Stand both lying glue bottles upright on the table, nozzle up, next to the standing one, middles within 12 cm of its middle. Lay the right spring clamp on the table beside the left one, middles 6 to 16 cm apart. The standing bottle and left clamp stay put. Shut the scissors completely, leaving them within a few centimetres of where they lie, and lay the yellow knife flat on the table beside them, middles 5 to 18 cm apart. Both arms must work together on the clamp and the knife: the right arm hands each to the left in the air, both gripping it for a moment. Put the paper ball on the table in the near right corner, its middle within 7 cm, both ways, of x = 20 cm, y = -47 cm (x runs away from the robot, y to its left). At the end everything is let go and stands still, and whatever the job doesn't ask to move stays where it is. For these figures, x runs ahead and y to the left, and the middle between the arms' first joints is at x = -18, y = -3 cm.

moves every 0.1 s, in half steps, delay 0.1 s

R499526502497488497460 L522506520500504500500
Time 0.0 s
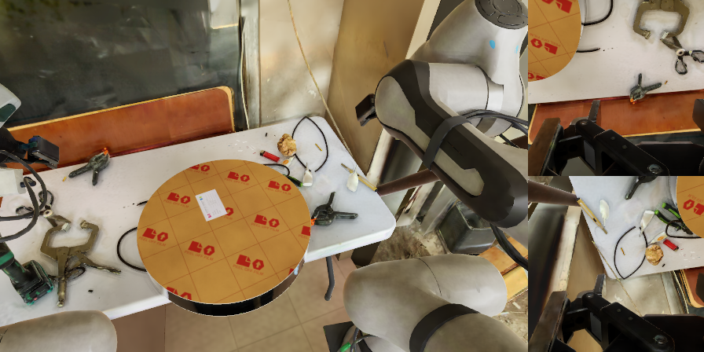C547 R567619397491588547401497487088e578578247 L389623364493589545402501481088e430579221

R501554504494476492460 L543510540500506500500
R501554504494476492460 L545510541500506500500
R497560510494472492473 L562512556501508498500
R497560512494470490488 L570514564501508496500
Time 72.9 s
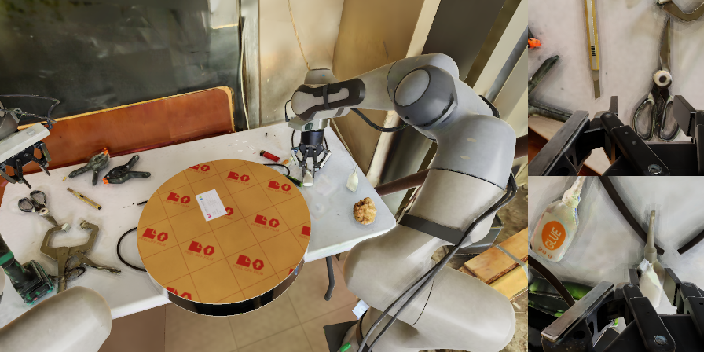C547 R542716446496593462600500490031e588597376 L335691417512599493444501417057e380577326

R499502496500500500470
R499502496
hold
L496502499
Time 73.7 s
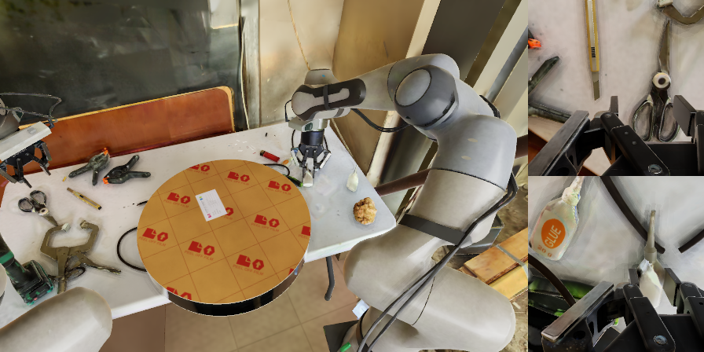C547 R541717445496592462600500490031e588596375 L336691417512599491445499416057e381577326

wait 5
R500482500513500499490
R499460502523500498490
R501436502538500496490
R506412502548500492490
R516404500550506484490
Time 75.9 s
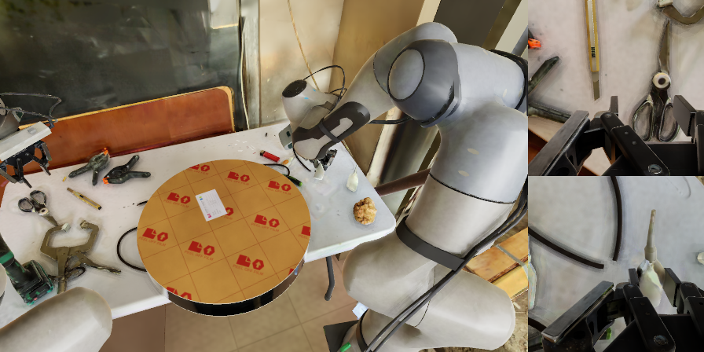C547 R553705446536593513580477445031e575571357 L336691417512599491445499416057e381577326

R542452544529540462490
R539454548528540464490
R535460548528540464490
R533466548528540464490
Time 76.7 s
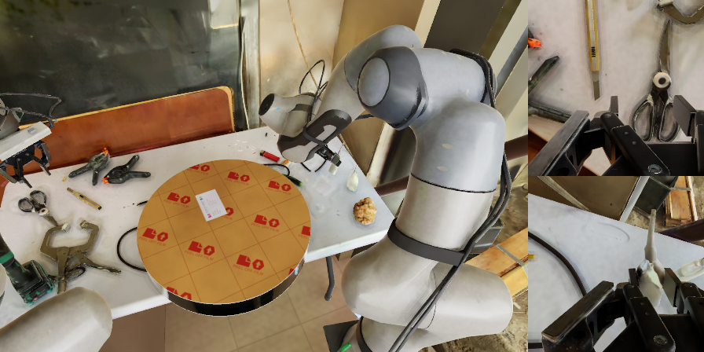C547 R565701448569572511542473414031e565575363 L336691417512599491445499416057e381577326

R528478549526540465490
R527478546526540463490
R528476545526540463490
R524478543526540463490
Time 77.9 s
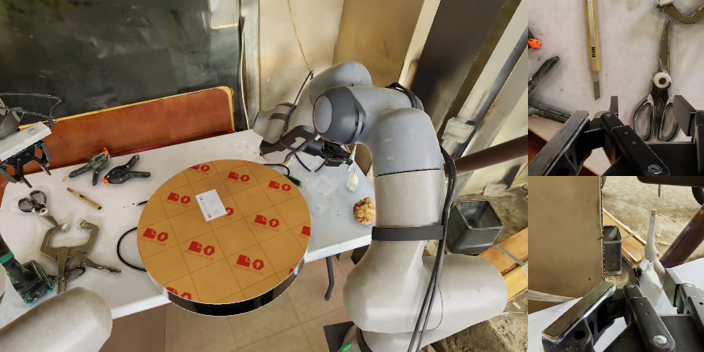C547 R579705454592537488488496401031e553602380 L336691417512599491445499417057e381577326

R490490516506512491490
R490486514506510491490
R488486513504508493490
R486486513502508494490
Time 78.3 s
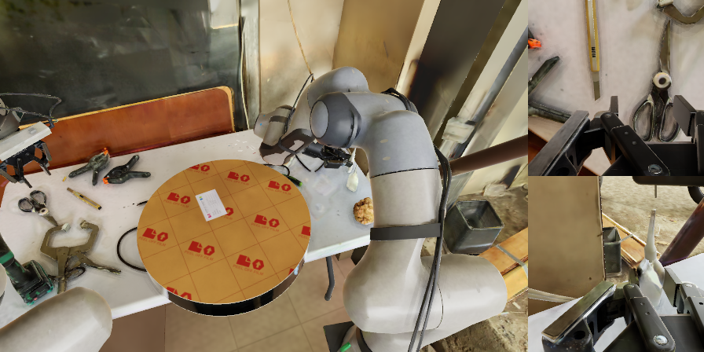C547 R579707455592535486486499401031e553606381 L336691417512599491445499417057e381577326

R484484512502506494490
R485484510501506496490
R487484511503506497490
R487484511502506499490
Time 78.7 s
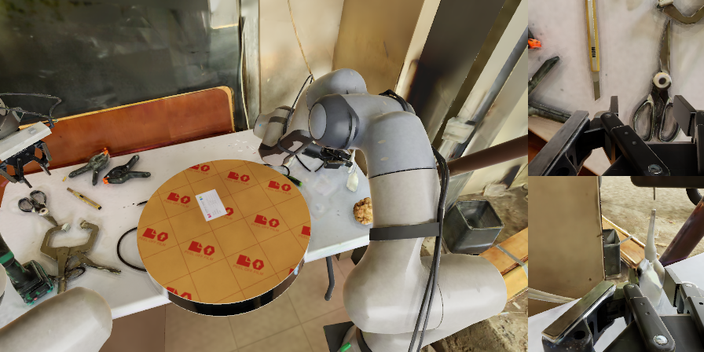C547 R579708455593534485485499401031e552607382 L336691417512599491445499417057e381577326

R487484511502506499490
R487484511
R487484509
R488486505
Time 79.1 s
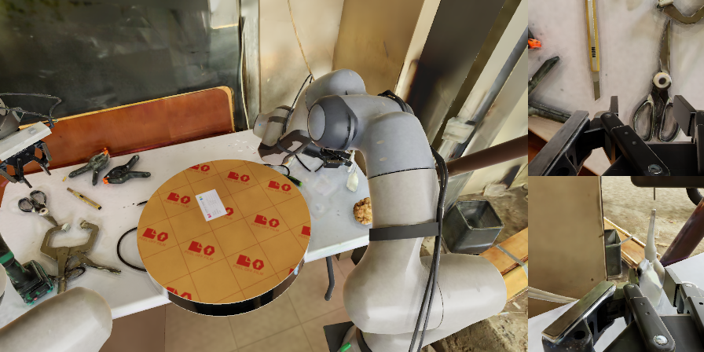C547 R579707456593534485484500401031e551608382 L336691417512599491445499417057e381577326

R491488504
R496494501
hold
R504500499
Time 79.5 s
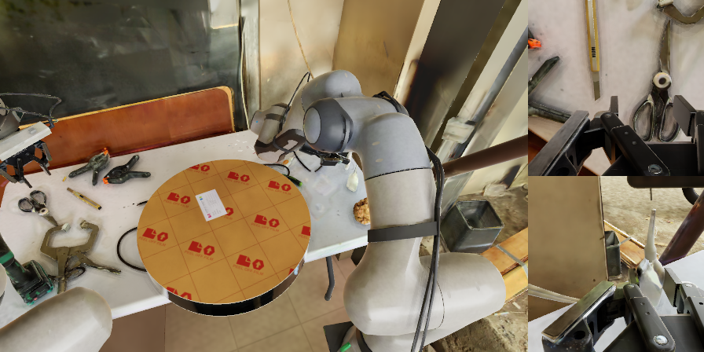C547 R577706457593534484482501402031e550609382 L336691417512599491445499417057e381577326

R504500499
hold
hold
hold
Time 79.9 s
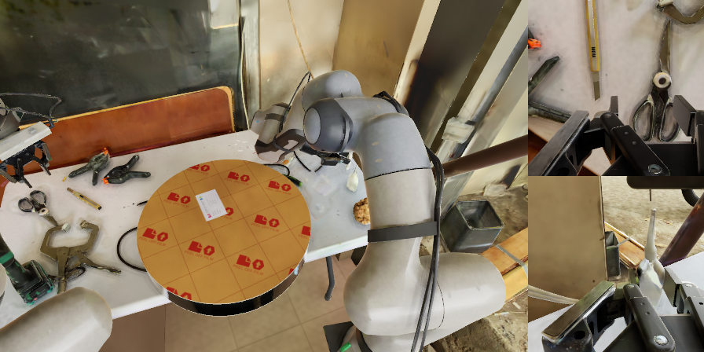C547 R577705457593533483482500402031e550609382 L336691417512599491445499417057e381577326

R501506498
R501510498
R501512498
R500514500
R500512500
R501510502
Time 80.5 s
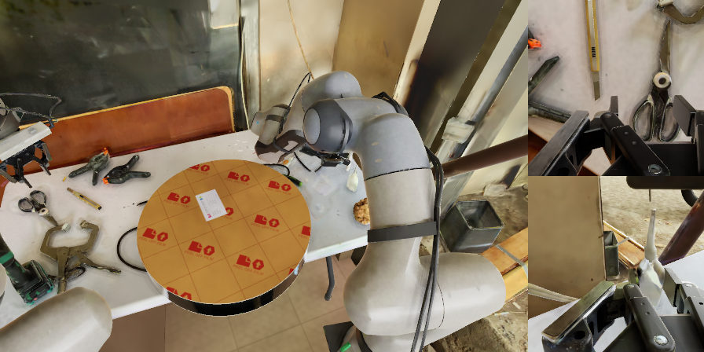C547 R577707456593533483482499402031e550610382 L336691417512599491445499417057e381577326

R501506504
R501504504
R501504504502498501522
R501504504502498501522
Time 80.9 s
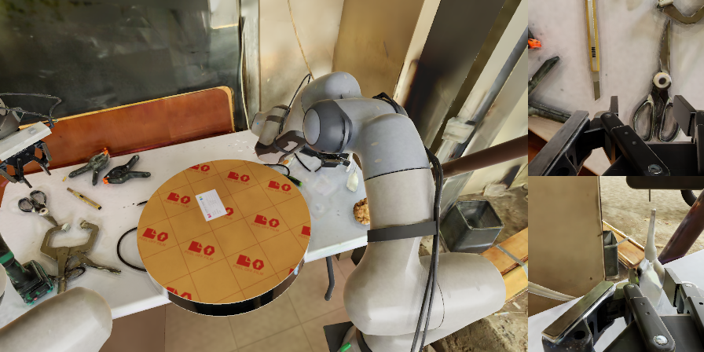C547 R578707456593533483482499402031e550610382 L336691417512599491445499417057e381577326

R501504504502498501522
R501504504502498501515
R501504504
R501502504
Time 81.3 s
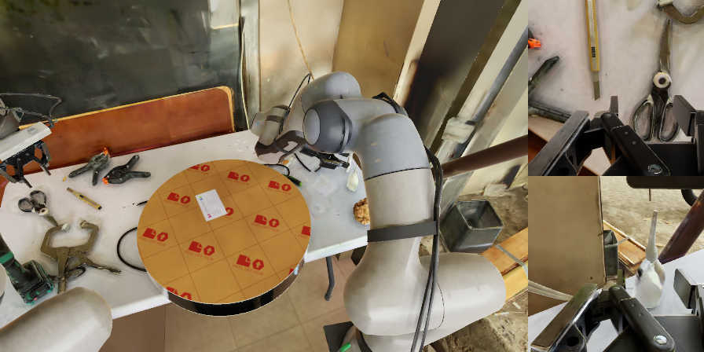C547 R577707456593533483482499402052e550610382 L336691417512599492445499416057e381577326

hold
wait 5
R478476505
R454452509
R433440503508512500500
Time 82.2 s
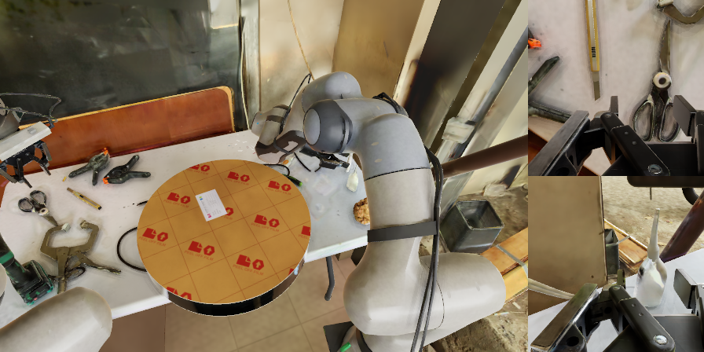C547 R577707457593534484483500402052e549610382 L336691417512599492445499416057e381577326

R417434493514524504500
R419450477519536507500
R429472465524544512500
R440490459526550513500
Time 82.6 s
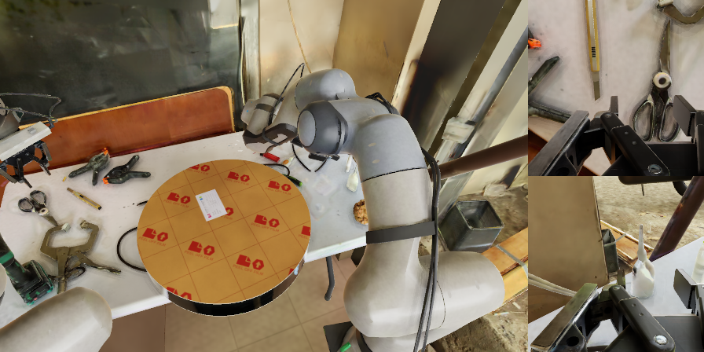C547 R567699457590537479474508404052e546610381 L336691417512599492445499416057e381577326

R447498459526552513500
R447502459526552513500
R445502459525552515500
R443500458525552515500
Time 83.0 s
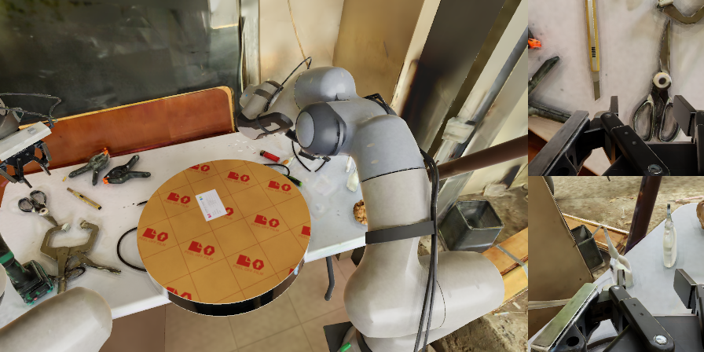C547 R561698453582546466453520414052e546611381 L336691417512599492445499416057e381577326

R443496458525552517500
R443492458525552517500
R443486456525552517500
R443482458525550517500
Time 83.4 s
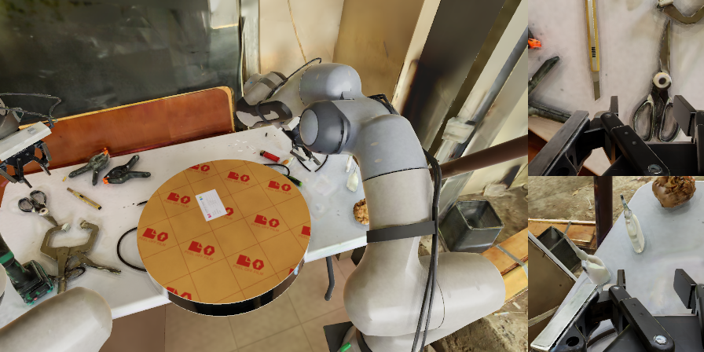C547 R554699449569557455432528432052e548610382 L336691417512599492445499416057e381577326

R442480462525550517500
R444480462526548517500
R446482463527548515500
R450484464527548515500
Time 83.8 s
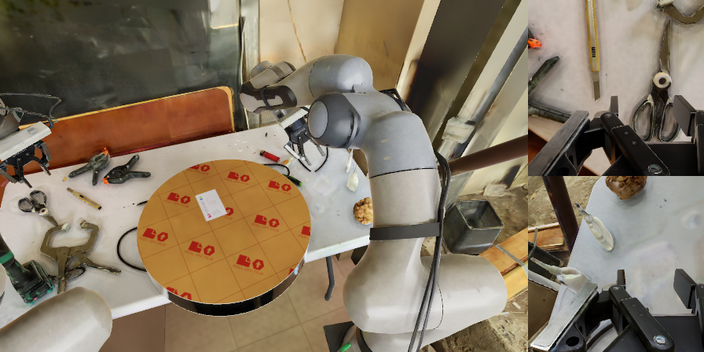C547 R547699446553568449416532455052e552606381 L336691417512599492445499416057e381577326

R451482464525548515500
R452484469525546515500
R453484473525546515500
R454488479525546515500
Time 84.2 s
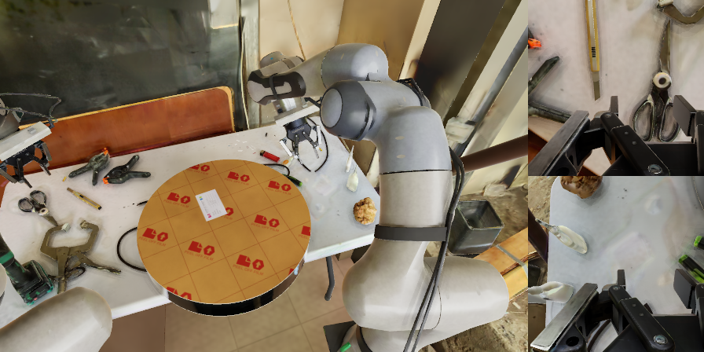C547 R541699446537579450407531481052e557598378 L336691417512599492445499416057e381577326

R455488482525548515500
R455492490525548515500
R457492497527548515500
R459494506527548515500
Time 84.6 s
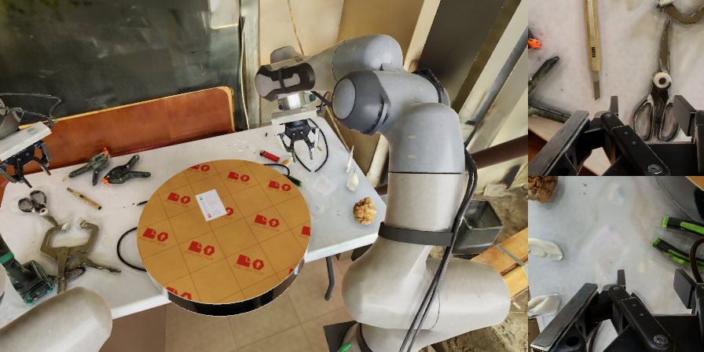C547 R536700448521588456404526507052e561592375 L336691417512599492445499416057e381577326

R462496513525548515500
R463498523525548517500
R464500536525548517500
R469500539523544514500e504478485
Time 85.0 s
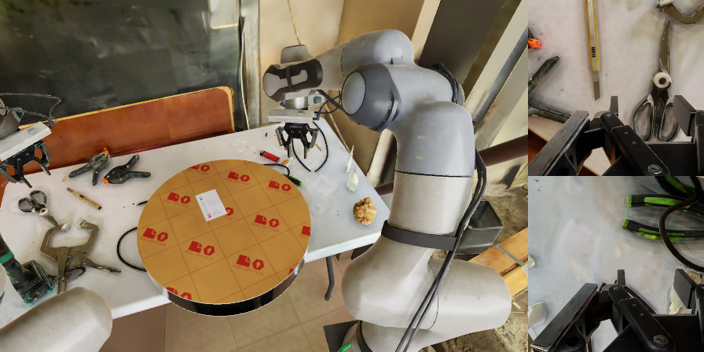C547 R531702454506594468407517533052e564588373 L336691417512599492445499416057e381577326

R476498537519538513500e499484487
R480496530514530510500
R481492524512524509500
R482488512507518506500
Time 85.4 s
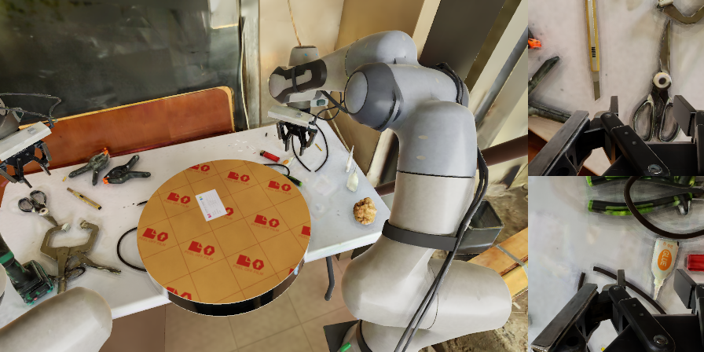C547 R530704462496597478414508550052e565587373 L336691417512599492445499416057e381577326

R481490508505514505500
R482492506505514505500
R481496508505514505500
R481498508505512505500
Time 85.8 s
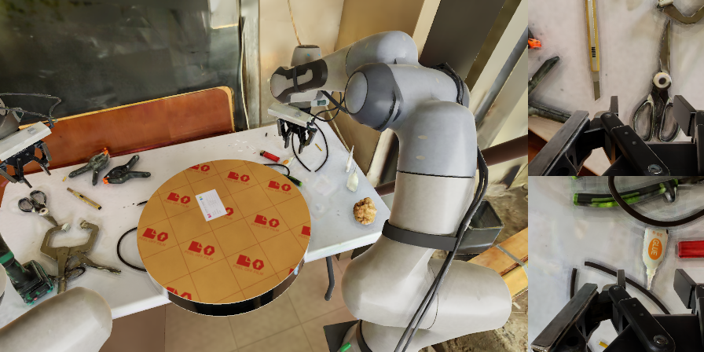C547 R529704465493598482417505556052e565588373 L336691417512599492445499416057e381577326

R481498508505512505500
R481500509504512507500
R482500506502510507500
R484498500501508504500
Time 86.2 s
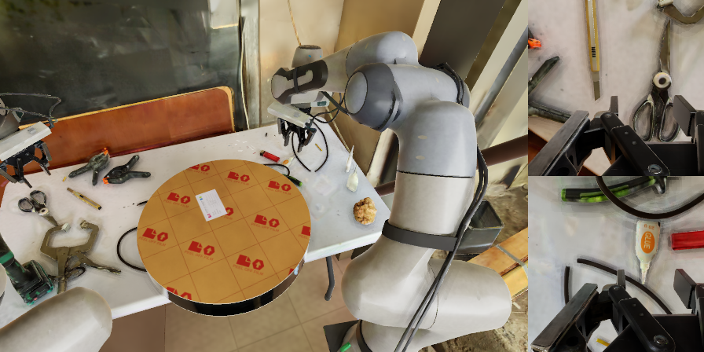C547 R529704467492599486420502559052e565588373 L336691417512599492445499416057e381577326

R483498495499506504500
R483498495499504504500
R483496495499504504500
R483496495499504504500
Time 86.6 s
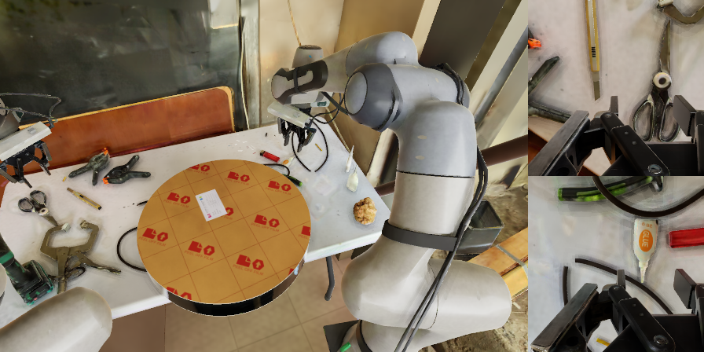C547 R528705468491599486420502561052e565588373 L336691417512599492445499416057e381577326

R486496496
R491496496
R497496497
R501496498
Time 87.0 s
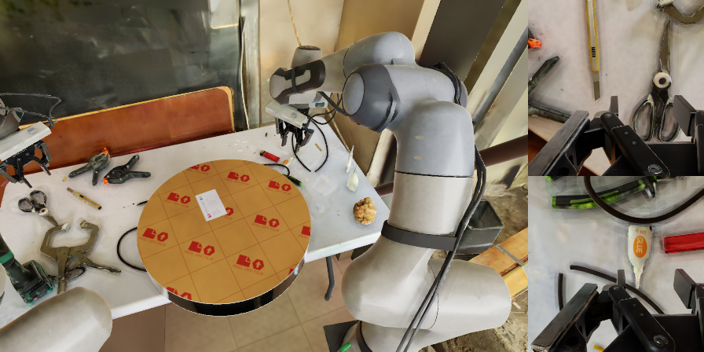C547 R526705467490598486421501562052e564588373 L336691417512599492445499416057e381577326

R502496499
R502496499
R502494499
R501494498
R501496496
R501498496
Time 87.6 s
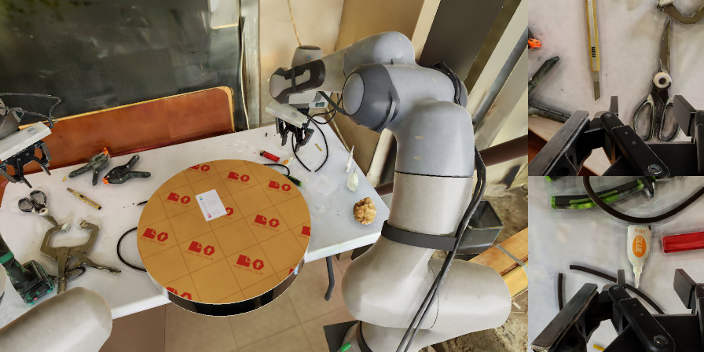C547 R526704468490598486422500562052e564588373 L336691417512599492445499416057e381577326

R501500496
R501500496
hold
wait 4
R505512495500500500486
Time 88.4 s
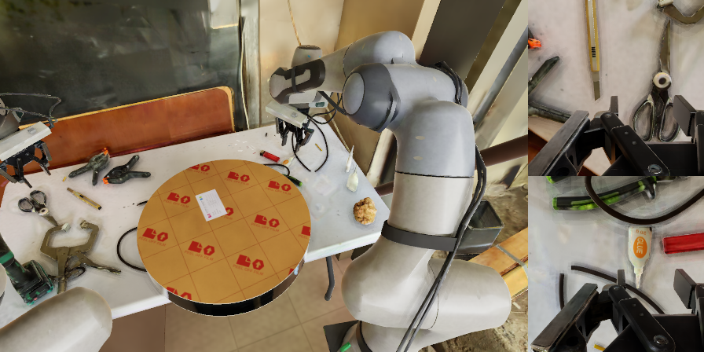C547 R526704467490598486421501562052e564587373 L336691417512599492445499416057e381577326

R508524492500500500486
R506536491500500500486
R503544495
R498540499
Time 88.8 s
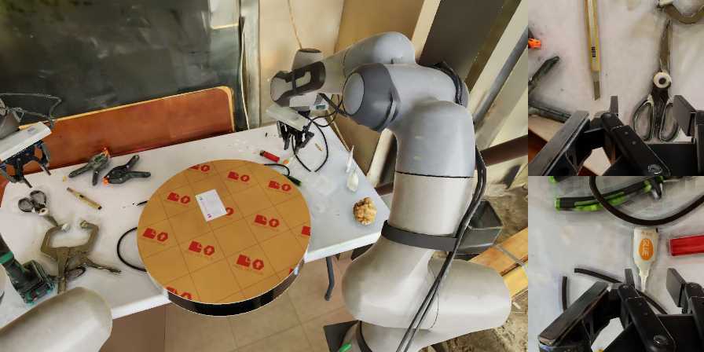C547 R527707466490598485422501562038e564587373 L336691417512599492445499416057e381577326

R497538505
R494536509
R493536511
R495536511
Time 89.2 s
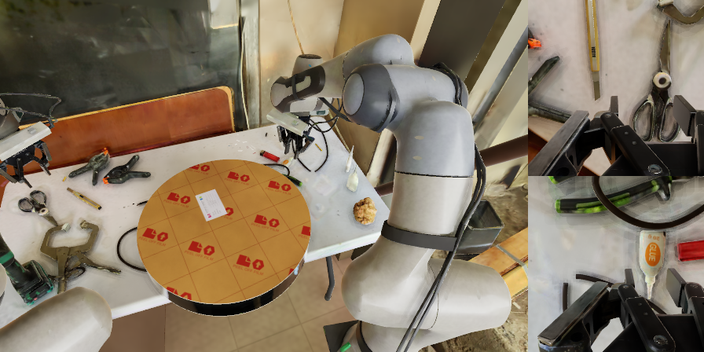C547 R528710464490598485422501562038e565588373 L336691417512599492445499416057e381577326

R495534511
R495532511
R495530511
R495528511
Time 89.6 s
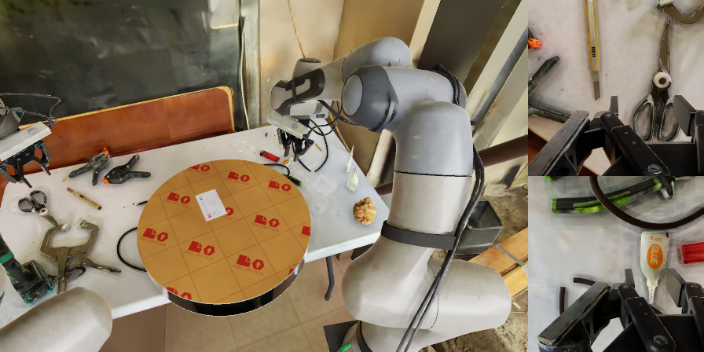C547 R527713464490598485422501562038e565589374 L336691417512599492445499416057e381577326

R495528511
R495526511
R495526511
R494522513
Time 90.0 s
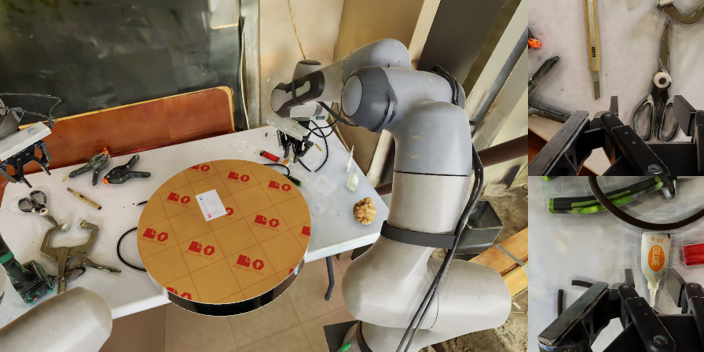C547 R527714464489598485422501563038e565590374 L336691417512599492445499416057e381577326

R494520513
R494518513
R496518514
R496518514
R497516512
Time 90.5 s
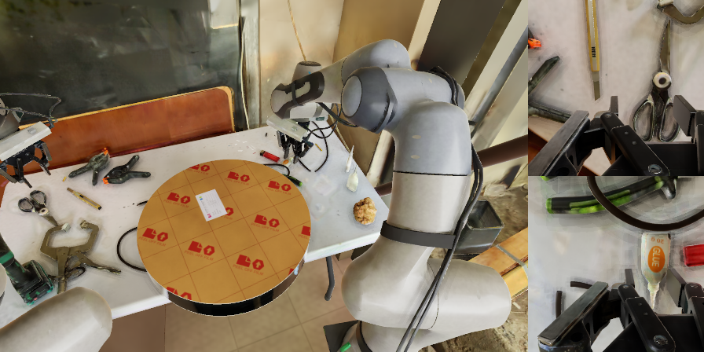C547 R527715464489598485422501563038e565590375 L336691418512599492445499416057e381577326

R499512512
R501506513
R502500509
R503498505
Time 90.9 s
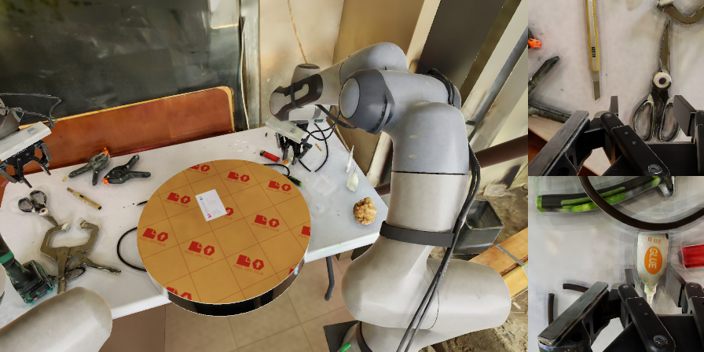C547 R526717465489598486422500562038e564592376 L336691417512599492445499416057e381577326

R504496501
R503496497
R501498496
R502498494
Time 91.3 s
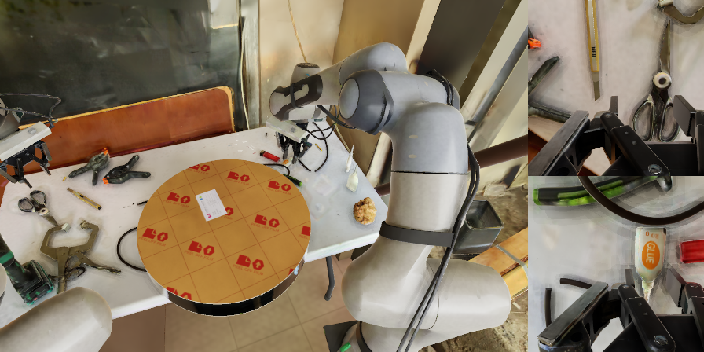C547 R527717466490599486421500562038e564592376 L336691417512599492445499416057e381577326

R502498494
R502498494
R501498496
R501498496
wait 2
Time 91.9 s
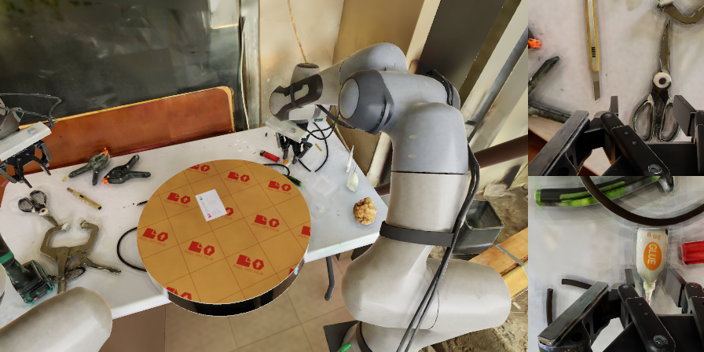C547 R527717466490598486421501562038e564592376 L336691417512599492445499416057e381577326

hold
R499496496
R496496493
R496496493500500500462
R496496493500500500462
R498496493500500500463
R498496493500500500476
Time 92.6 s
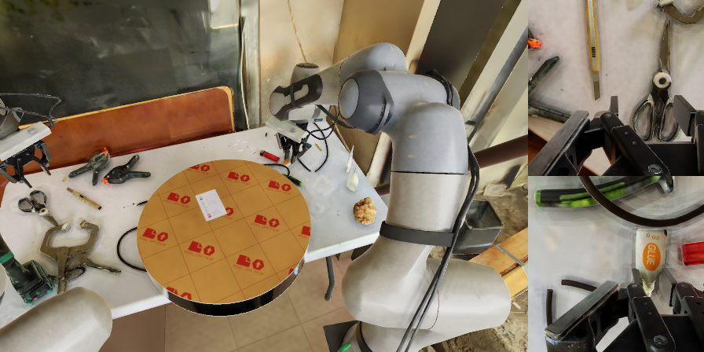C547 R527717466490598486421501562025e564592376 L336691417512599492445499416057e381577326

R498496493500500500476
R498496493500500500476
R499496496
R501496496
hold
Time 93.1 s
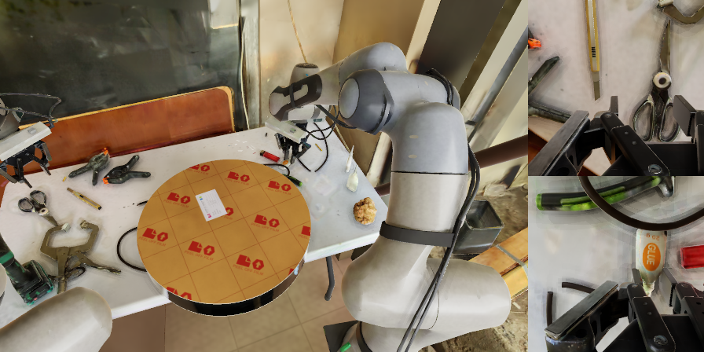C547 R526717465490598486421501561025e564592376 L336691417512599492445499416057e381577326

hold
R507494504
R513490507
R518484511
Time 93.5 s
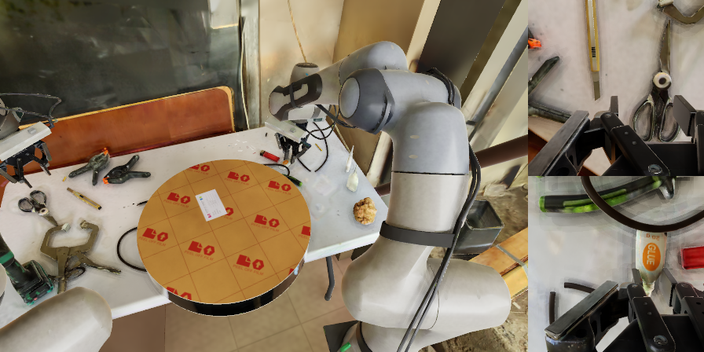C547 R526716465490598486421501561025e564591375 L336691417512599492445499416057e381577326

R522482512
R525468509
R527458507
R540460484499492502490
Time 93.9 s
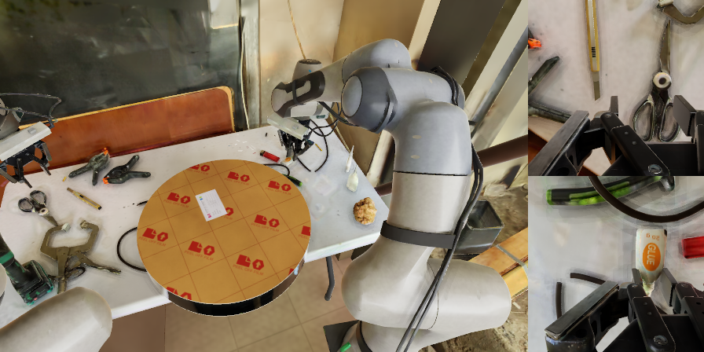C547 R529713466490599486422501562025e565589374 L336691417512599492445499416057e381577326

R552468460499486504490
R545482456499484504490
R548492442499482504490
R550496437501480504490
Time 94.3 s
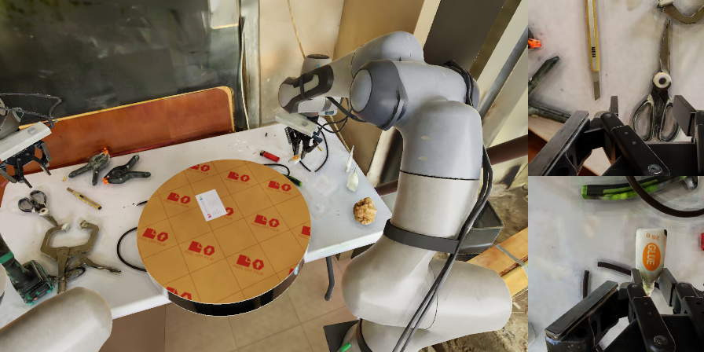C547 R536709462492599485420502560025e568584371 L336691417512599492445499416057e381577326

R547498438503480505490
R553498433503480505490
R552494435503480505490
R549494441503480505490
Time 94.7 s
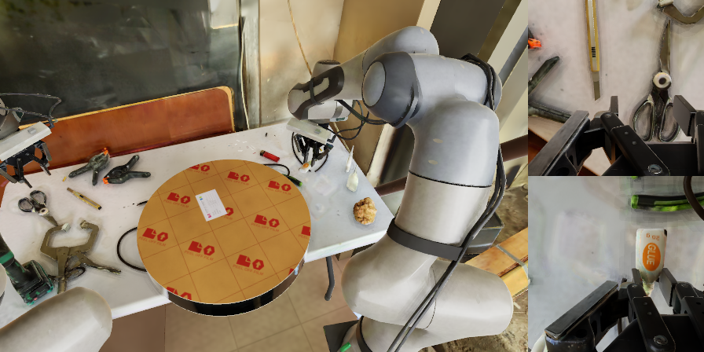C547 R543709452493598483415503553025e571579366 L336691417512599492445499416057e381577326

R536492458503484505490
R524504471505486505490
R515514483505488505490
R509522488505490505490
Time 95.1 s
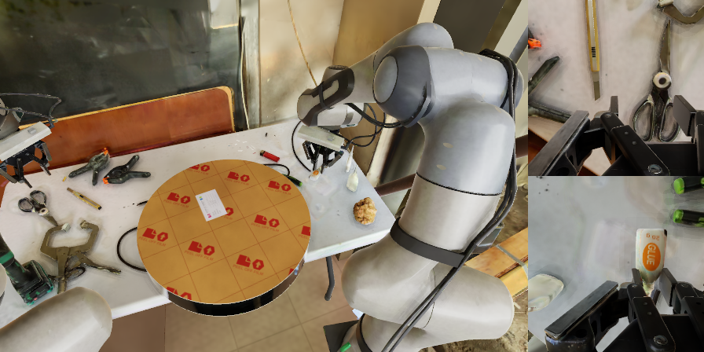C547 R550709444493598483412503548025e573574361 L336691417512599492445499416057e381577326

R508522494503492505490
R509518498503492503490
R507518506503492503490
R505518512505494503490
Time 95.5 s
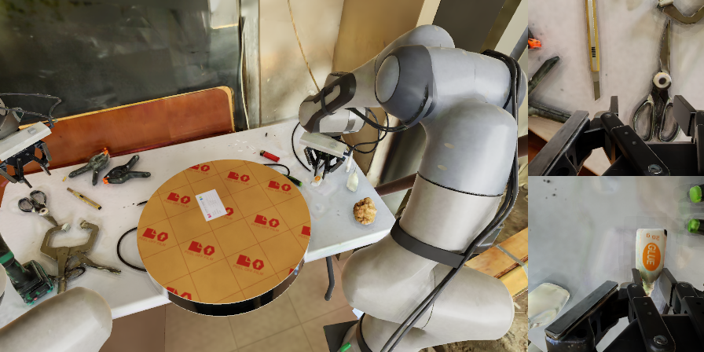C547 R551712441493598482412503547025e573574361 L336691417512599492445499416057e381577326

R502520515505494503490
R504520516505494503490
R504522518503494503490
R504520518503494505490
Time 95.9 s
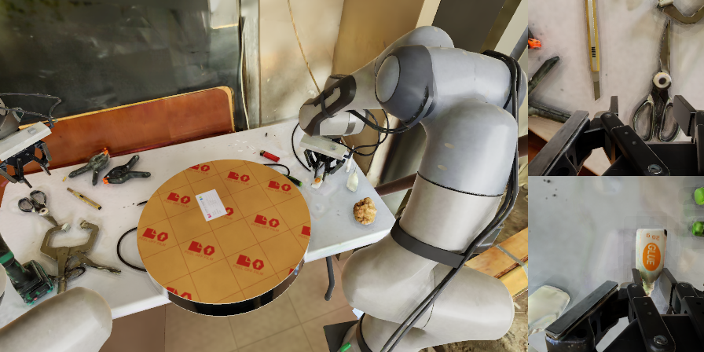C547 R551713440494598483411502546025e574574361 L336691417512599492445499416057e381577326

R503518519503496505490
R503516521503496505490
R503516521503496505490
R501516521503496505490
R501516521503494505490
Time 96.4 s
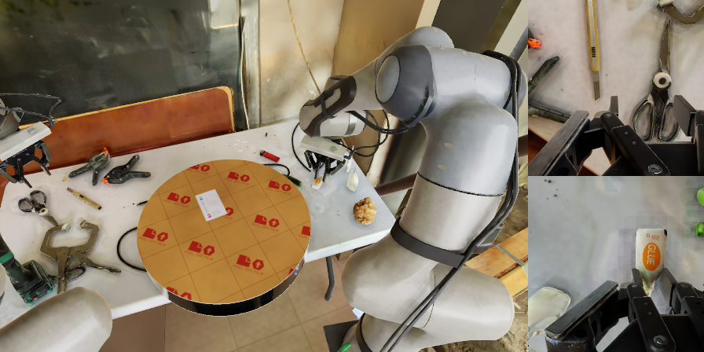C547 R551714440494598483411502546025e574574361 L336691417512599492445499416057e381577326

R501514519503496503490
R500510516
R498504514
R497500510
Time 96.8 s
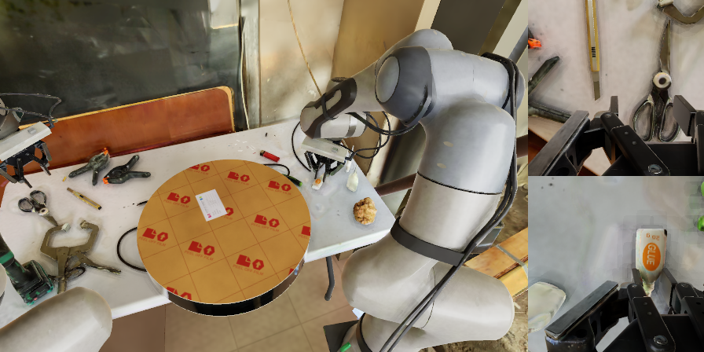C547 R551716442493598484410500544025e574575362 L336691417512599492445499416057e381577326

R499496504
R498496499
R499496496
R499498496
